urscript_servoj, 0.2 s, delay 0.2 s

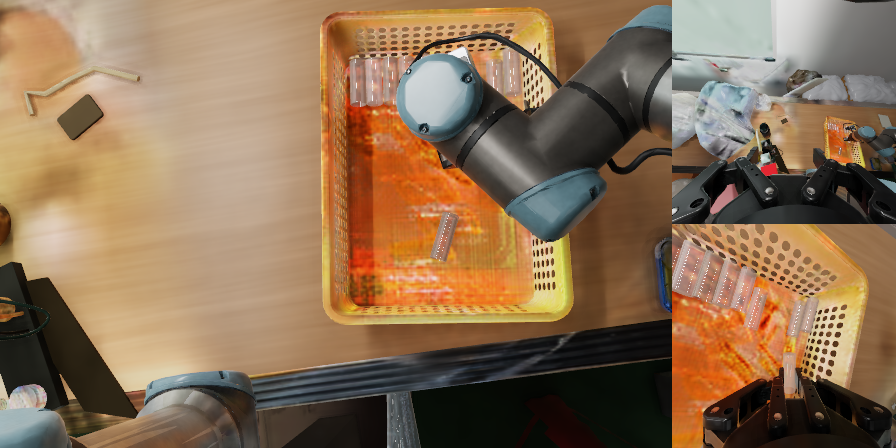R joints 125 -62 101 -120 -105 -152, 429 -6 32, 4 -29 -96, 13 -95 29, 21. L joints 0 -87 -27 -158 62 -90, 258 619 707, 47 -4 -88, 0 -100 4, 88. Camera 220 114 906, 17 12 -98, -14 -98 -15
servoj([2.1791, -1.0891, 1.7546, -2.0949, -1.8323, -2.6490]) # right
rq_move(195) # right
servoj([0.0004, -1.5244, -0.4749, -2.7518, 1.0852, -1.5717]) # left
rq_move(0) # left

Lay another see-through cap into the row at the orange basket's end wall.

servoj([2.1864, -1.1127, 1.7254, -2.0397, -1.8295, -2.6406]) # right
rq_move(255) # right
